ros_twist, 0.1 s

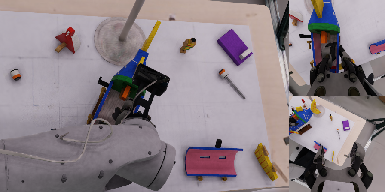R 306 -380 309, 61 35 -71, 50 -87 0, 89. L 308 6 125, 47 -22 -85, -43 -90 0, 7. Camera 147 199 852, 26 -28 -92, -8 -96 27

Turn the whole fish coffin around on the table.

right_twist: {linear: {x: 0.000, y: 0.000, z: 0.000}, angular: {x: 0.00, y: 0.00, z: 0.00}}
right_gripper: {position: 0.090}
left_twist: {linear: {x: 0.000, y: 0.000, z: 0.000}, angular: {x: -0.02, y: -0.04, z: 0.03}}
left_gripper: {position: 0.026}
